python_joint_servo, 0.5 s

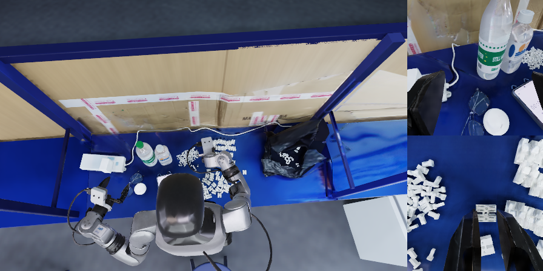R joints -37 -16 16 2 81 69 -64, 306 -79 18, 45 6 -89, 13 -99 0, 18. L joints 17 20 75 -39 -21 46 -80, 163 281 181, 89 -36 -29, -37 -93 4, 80. Camera -34 -40 1026, 40 -2 -91, -7 -100 0
right.servo_j([-0.651, -0.273, 0.282, 0.027, 1.417, 1.209, -1.115])
right.gripper.move(0.018)
left.servo_j([0.305, 0.347, 1.301, -0.689, -0.370, 0.810, -1.394])
left.gripper.move(0.080)

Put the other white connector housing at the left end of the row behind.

right.servo_j([-0.651, -0.269, 0.284, 0.025, 1.412, 1.211, -1.114])
right.gripper.move(0.033)
